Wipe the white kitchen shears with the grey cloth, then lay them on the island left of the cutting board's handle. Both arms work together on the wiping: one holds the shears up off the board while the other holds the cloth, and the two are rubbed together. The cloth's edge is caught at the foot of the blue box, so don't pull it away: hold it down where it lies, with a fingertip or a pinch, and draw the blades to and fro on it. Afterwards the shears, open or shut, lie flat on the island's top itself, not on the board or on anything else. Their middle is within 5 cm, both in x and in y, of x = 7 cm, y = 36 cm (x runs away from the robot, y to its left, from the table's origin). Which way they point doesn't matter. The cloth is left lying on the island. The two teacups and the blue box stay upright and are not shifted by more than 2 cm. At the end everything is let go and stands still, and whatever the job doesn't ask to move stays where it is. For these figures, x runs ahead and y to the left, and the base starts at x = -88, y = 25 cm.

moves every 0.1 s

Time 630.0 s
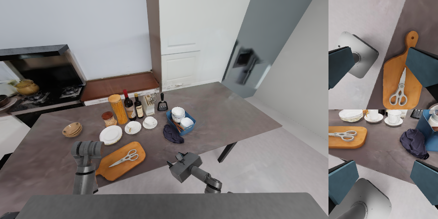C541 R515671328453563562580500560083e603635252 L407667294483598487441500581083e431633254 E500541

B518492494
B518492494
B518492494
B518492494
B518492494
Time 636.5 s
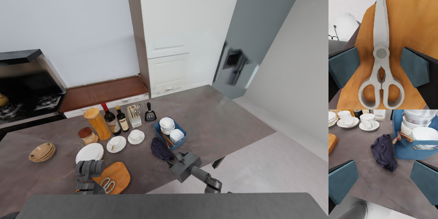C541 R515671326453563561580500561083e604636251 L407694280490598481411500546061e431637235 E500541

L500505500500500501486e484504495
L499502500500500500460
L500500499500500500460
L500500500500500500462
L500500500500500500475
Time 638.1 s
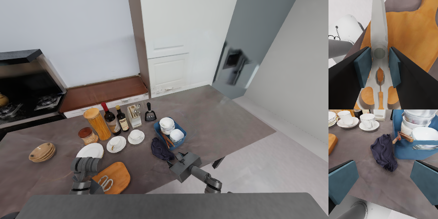C541 R515671326453563561580500561083e604636251 L407686280490598481411500546026e426638237 E500541

hold
hold
R500500501 L504499502500505500490
L507499504500510500490
R500501501 L509499507501513499490
R499501501 L511499508501515499490
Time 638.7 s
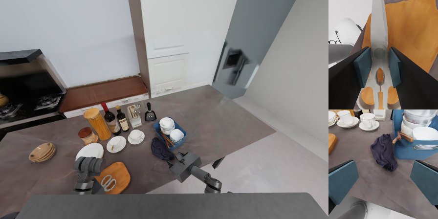C541 R516672326453563561580500561083e604636251 L410685282488598483419501559026e426638237 E500541

R499501501 L508499506500511500490
R499501502501501500500 L508499506500512500490e487503502
R499502502 L510499508501515499490e483503503
R499502501 L507499506500511500490
R499502502501500501495 L508499505500511500490
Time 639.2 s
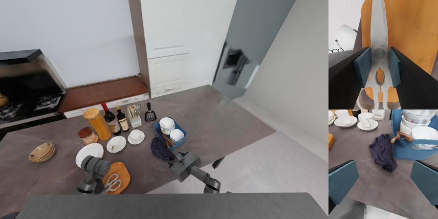C541 R515673327454563563580499560081e604636251 L415685286485598486435501576026e421639238 E500541

R499502503501500501495 L510499507501515500490
R500502502 L508499506500512500490e488502505
R499502503501501501500 L508499506500511499490e486501507
R498504504 L509498509501515499490
R499503502 L507499506501512500490
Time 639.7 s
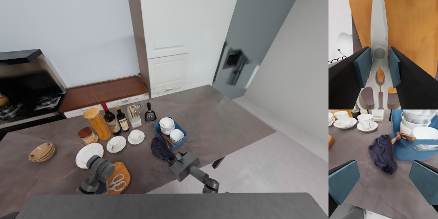C541 R515674329453561564580500559078e603636250 L420684289484598491455501589026e417640241 E500541

R499502503501500501494 L508499506500511500490
R498504505502500501494 L511499507500514500490
R499504504 L508499507501511500490e489500508
R498504504501501501500 L508499506500512499490e487500509
R498504505502501502500 L509499508500515500490
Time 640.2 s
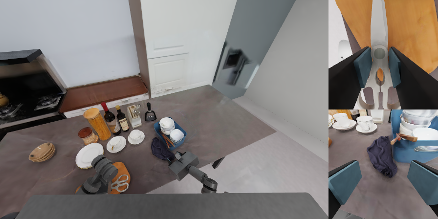C541 R514676331452558566581500559073e602636250 L424684292483598495477501597026e413639244 E500541

R499504503 L508499507501511500490
R498504503501500501493 L508499506501511500490
R497504505501500501493 L510499507500515499490
R499504504 L508499506500512499490
R499503504502501501500 L507499507500511500490
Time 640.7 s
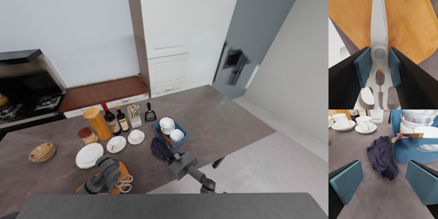C541 R513678333452556567581500559067e601636249 L429684296483599499500501600026e411639248 E500541

R498504505 L510500508500515500490
R498505503 L508500506500511500490
R498503504501500501493 L508500506500511500490
R498504505502500502493 L511500508500515499490
R499504504 L508499506500511500490
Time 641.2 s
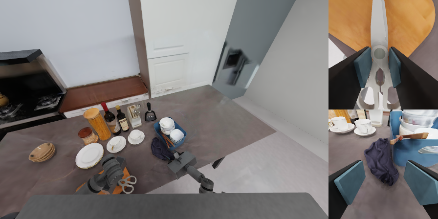C541 R512680335451553569581500558061e599636249 L434684299484599503524501597026e410638252 E500541

R499504503501501500495 L507499506500511500490
R498505504 L510500508500515499490
R498504502501500501500 L508500507500511500490
R499503503 L508499506500511500490
R499505503 L510499508500515499490
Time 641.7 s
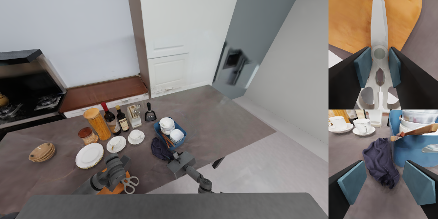C541 R511683337451552570582500558057e597636248 L439684303486599506546501589026e409637256 E500541

R499504502501501501500 L508500507500511500490
R499503501 L508500506500511500490e507499501
R499505501e499499502 L511499507500515499490e508499501
R499503501e501499504 L509499505500511499490
R500503501 L508500506500511500490
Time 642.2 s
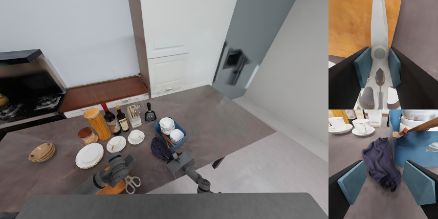C541 R510684338451550571582500557057e595636248 L443684306489599509565501576026e410636259 E500541

R500504501 L510500508500515500490
R500504501 L508499507500511500490
R500503501 L508499507500511500490e507499502
R500503500 L510500507500515500490e508499502
R500503500 L509500505499511499490
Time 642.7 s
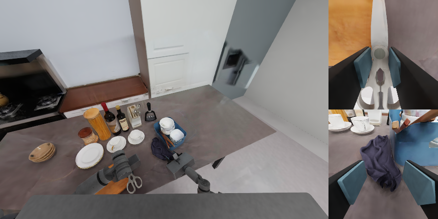C541 R510686338451550571582500557057e595636248 L448684310492599510582501558026e411635262 E500541

R500503500 L508500506499511500490
R500503500 L510500508500514500490
R500503500 L508499507500511500490e506499502
R500503500 L508499507500511500490e508499502
R500503500e503499505 L512500507499514499490
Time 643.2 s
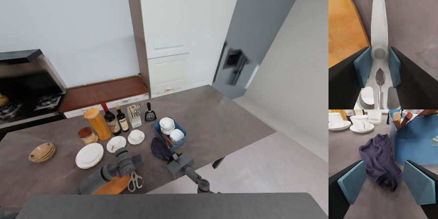C541 R510688338451550571582500557057e594636248 L453684313495599511593501537026e413633265 E500541

R500503500e504499506 L508500506500511500490
R500503501 L508499506500511500490
R501504500 L510500507499515500490
R500502500 L508499507500511500490e508498502
R500502500 L508499507500511500490e509499501
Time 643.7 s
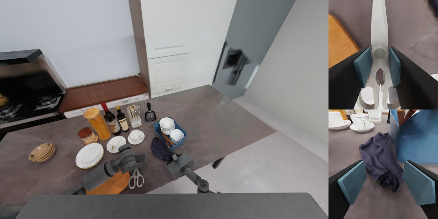C541 R510689338450550571582500557057e594636249 L458684317498599511599501515026e414631270 E500541

R500504500 L512500506499514500490
R500503500 L508499507500511500490
R500502500 L508499506500511500490
R500503500 L510500507500513500490
R501503500e503499505 L509500508500511500490e508497504
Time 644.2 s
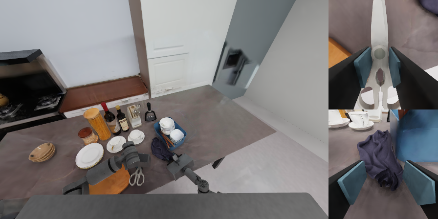C541 R510691338450550571582500557057e594636249 L463684320500599510600501491026e416629274 E500541

R500502500e504499506 L509500508500511500490e510497503
R500502500 L512500507499512500490
R500502500 L512500508499512500490
R500502500 L511500509500511500490
L511500509500510500490
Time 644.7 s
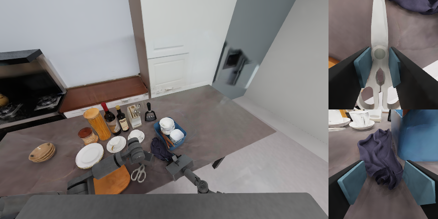C541 R509692338450550571582500557057e594636250 L469685324502600509596500470026e419626278 E500541

R500501500 L512500508500511500490
R500501500 L509500507500509500490
R501501500 L509500507500508500490e511495504
R500501500 L510500508499509501490e513494504
R500501500 L511500507499508500490
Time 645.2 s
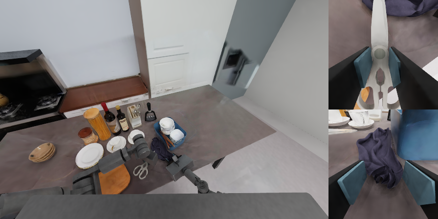C541 R510693338451550571582500557057e594636250 L474685328503600507589500454026e424622282 E500541

R500501501e503499506 L510499507500507500490
Re504499506 L506500504500505500490
L506500504500505500490
R501501500 L506500505500506500490
L507500505500506500490
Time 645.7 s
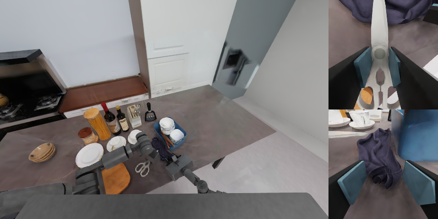C541 R509692338450550571582501557057e594636252 L478686330504600506583500445026e426619285 E500541

L506500504500505500490
L505499504500504500490
L505500504500504501490
L505500503500504501490
L504499503500503500490
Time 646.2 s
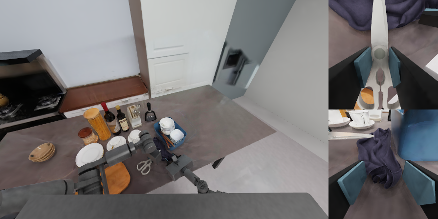C541 R509692338450550571582501557057e594636252 L480686332504600506579500438026e429616287 E500541

L502500502
L502500502500502500490
L503500502500503500490
L503500502500503500490
Re503499505 L503500502
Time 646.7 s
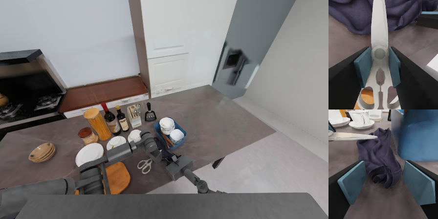C541 R509693338450550571582501557057e594635252 L481686333504600505576500435026e430615288 E500541

Re503499505 L503499502500502500490
L502499501
L502500502500502500490
L502500502
L502500502500502500490
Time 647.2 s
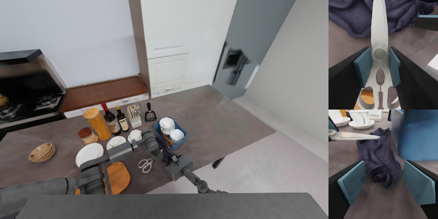C541 R509693338450550571582501557057e595635253 L483686334505600505574500433026e431614289 E500541

L502500501
L502500501500502500490
R500501500 L502500502
L502500502500502500490
L502499501
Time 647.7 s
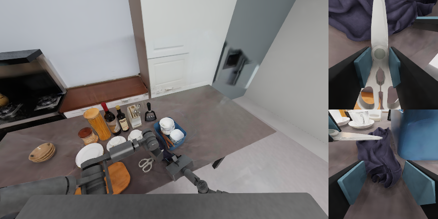C541 R509693338450550571582501557057e595635253 L484686334505600505572500430026e432612290 E500541

R500499500501500500460
R500499500501500500460
R500501500500500500467
R500500500500500500485
R500500500500500500490
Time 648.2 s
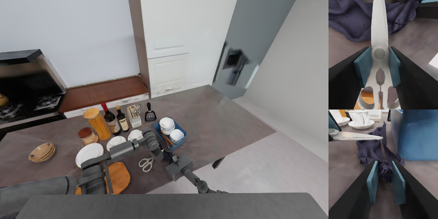C541 R509693338450550571582500557019e595635253 L484686335505600505571500430026e432612290 E500541

R500500500500500500490
R500500500500500500490
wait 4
L500506500
L501512501
L500514500499501501490
L500512500
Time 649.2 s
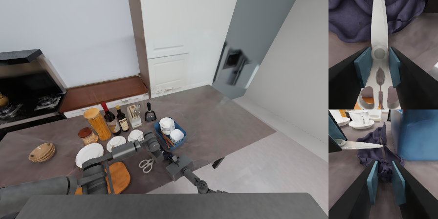C541 R509693338450550571582500557019e595635253 L484691335504600504571500429026e434612290 E500541

L496507505
L492504508
L490502510
L490502511
L491503510
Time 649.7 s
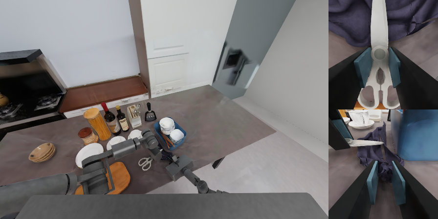C541 R509693338450550571582500557019e595635253 L481693339505600504570500429026e433610292 E500541

L491501510
L490500510
L490500511
L490500511
L491500510
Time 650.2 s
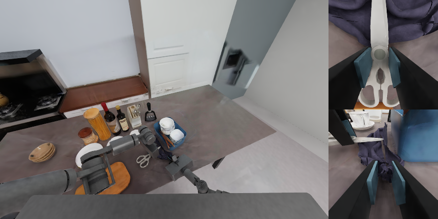C541 R509692338450549571582501557019e595635253 L476693344505600504570499429026e433607294 E500541

L498500501
Re503499504 L506500492
Re503499505 L509501489
L510501489
L509500490
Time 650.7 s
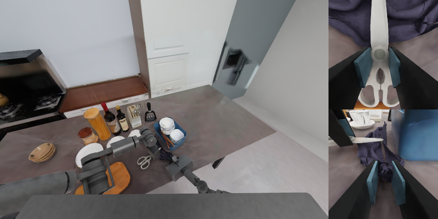C541 R509693338450550571582500557019e595635254 L479693341505600504571499429026e433609292 E500541

L508500490
L509500489
L509501489
L510501489
L508500490
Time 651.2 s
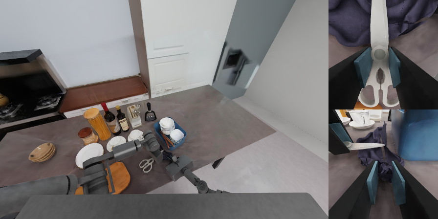C541 R509693338450550571582500557019e595635254 L484693336505600504571500429026e434611290 E500541

L501500499
L493501507
L491500511
L490500511
L491499510
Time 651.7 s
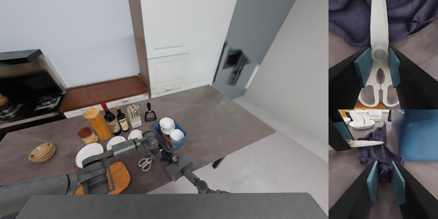C541 R509693338450550571582500557019e595635254 L481693339504600504570500429026e434609292 E500541

L491500510
L490500511
L490500511
L490500511
L491500509
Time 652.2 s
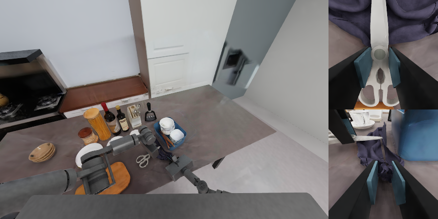C541 R509693338450550571582500557019e595635254 L476693344504600504570500429026e433607294 E500541

L499500500
L507500492
L509500489
L509500489
L508501490
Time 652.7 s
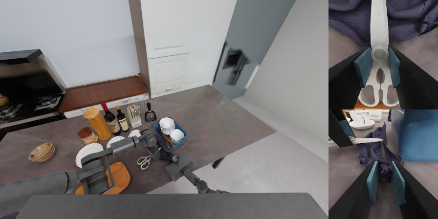C541 R509693338450550571582500557019e595635254 L479693341505600504571499429026e433609292 E500541

L509501490
L509500490
L509500489
L510501489
Re503499504 L509501490
